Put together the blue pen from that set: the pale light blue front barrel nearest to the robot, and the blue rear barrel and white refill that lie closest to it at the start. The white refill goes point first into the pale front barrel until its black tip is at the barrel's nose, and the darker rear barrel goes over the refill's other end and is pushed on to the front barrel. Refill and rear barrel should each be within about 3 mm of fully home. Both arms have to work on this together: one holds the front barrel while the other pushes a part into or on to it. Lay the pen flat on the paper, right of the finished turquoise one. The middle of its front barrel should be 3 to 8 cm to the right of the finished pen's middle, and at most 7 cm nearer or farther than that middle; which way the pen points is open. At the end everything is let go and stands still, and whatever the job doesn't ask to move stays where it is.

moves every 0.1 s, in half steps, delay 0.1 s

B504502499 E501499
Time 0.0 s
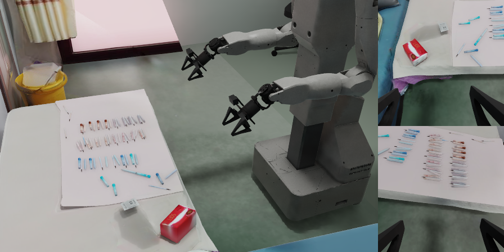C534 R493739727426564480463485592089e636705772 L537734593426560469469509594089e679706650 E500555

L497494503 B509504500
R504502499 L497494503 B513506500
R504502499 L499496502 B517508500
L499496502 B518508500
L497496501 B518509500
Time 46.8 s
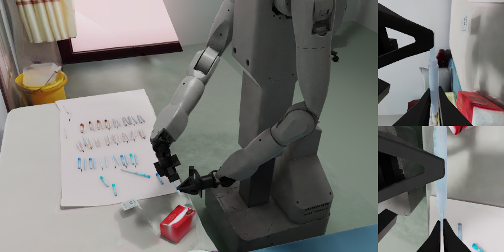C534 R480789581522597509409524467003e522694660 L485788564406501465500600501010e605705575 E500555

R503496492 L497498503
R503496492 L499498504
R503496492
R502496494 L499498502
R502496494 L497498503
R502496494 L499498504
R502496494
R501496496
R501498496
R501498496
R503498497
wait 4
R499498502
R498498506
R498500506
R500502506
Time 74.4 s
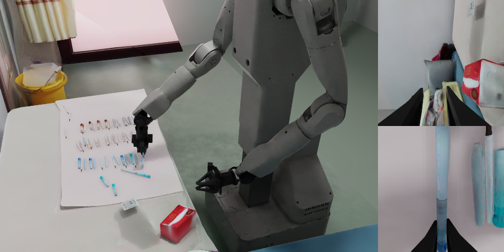C534 R439815658499600501400499492010e523698688 L505780561406500465500600501029e630702585 E500555

R499498491
R501498492
R502500494
hold
hold
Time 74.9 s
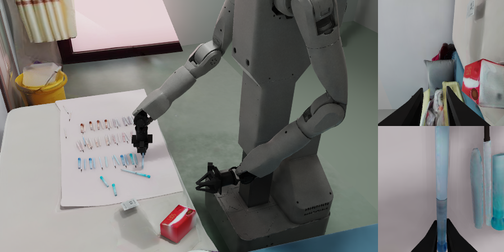C534 R439815657499600501400499492010e523698688 L505780561406500465500600501029e630702585 E500555

hold
hold
R500500500500500500514
R498500499500500500512
R498500499500500500507
hold
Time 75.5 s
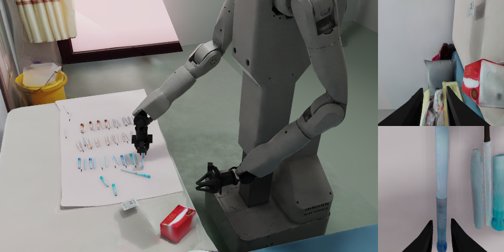C534 R439815657499600501400499492021e523698688 L505780561406500465500600501029e630702585 E500555

R500482500
R502462501
R499440508
R501434526
R502414537
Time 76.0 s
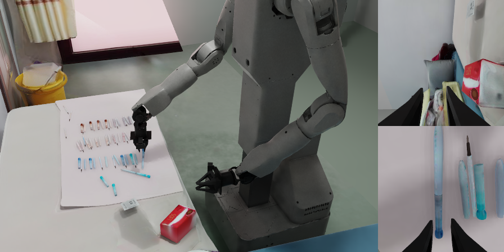C534 R439806655499600499400499491021e526699693 L505780561406500465500600501029e630702585 E500555

R500398540
R495434530
R494480523
R502504511
R504502501
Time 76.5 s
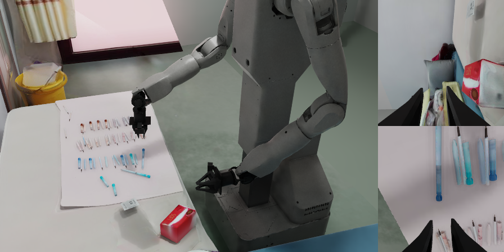C534 R438791660499600499400499492021e530699706 L505780561406500465500600501029e630702585 E500555

hold
hold
hold
hold
hold
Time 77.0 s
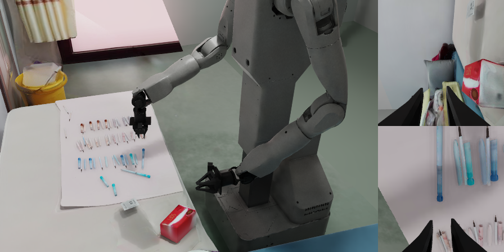C534 R439791660499600500400499492021e530699706 L505780561406500465500600501029e630702585 E500555

hold
hold
hold
hold
hold
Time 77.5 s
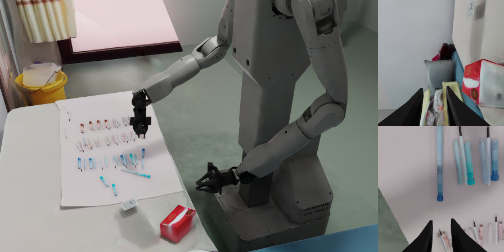C534 R439791661499600500400499492021e530699706 L505780561406500465500600501029e630702585 E500555

hold
hold
hold
hold
hold
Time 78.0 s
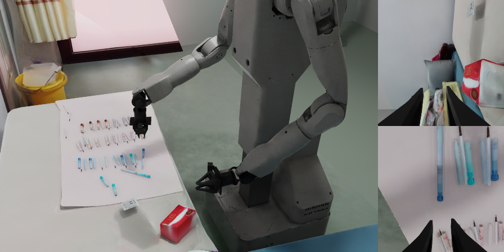C534 R439791661499600500400499492021e530699706 L505780561406500465500600501029e630702585 E500555

done
